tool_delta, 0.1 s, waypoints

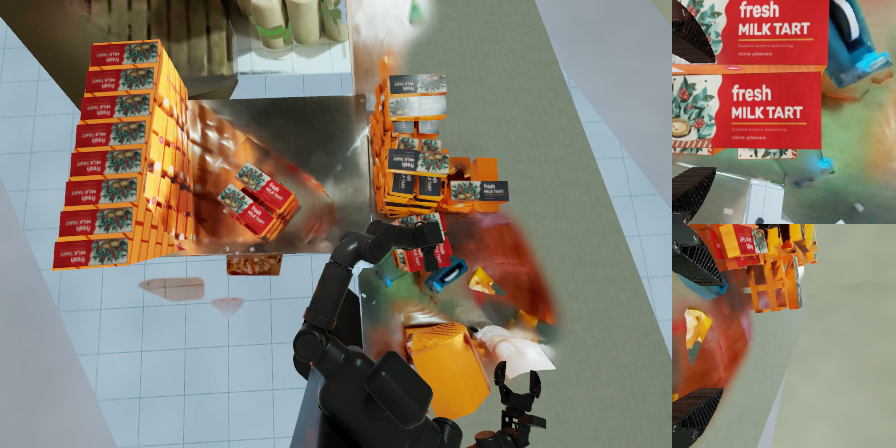R 675 1263 -314, 28 24 93, 95 4 -30, 105. L 337 1411 144, 1 100 0, -98 1 -22, 105. Camera 1615, 0 99 16, 100 0 0

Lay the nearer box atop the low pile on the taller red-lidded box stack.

L500502518500500501500
